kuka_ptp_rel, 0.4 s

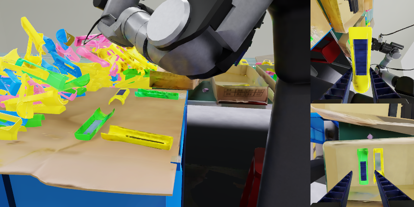R joints 32 -42 -42 -134 -68 92 -110, 176 -432 94, 32 10 -94, 30 -95 0, 55. L joints -36 25 -20 -95 100 80 63, 289 -77 199, -24 -92 -31, -1 -32 95, 41. Camera 25 683 261, 42 -85 -32, -90 -44 0

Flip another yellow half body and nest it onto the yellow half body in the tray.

R: GRIP(56.3)
L: PTP_REL {A1 5.03, A2 -7.52, A3 7.88, A4 4.85, A5 4.57, A6 -1.68, A7 11.70}
L: GRIP(24.7)
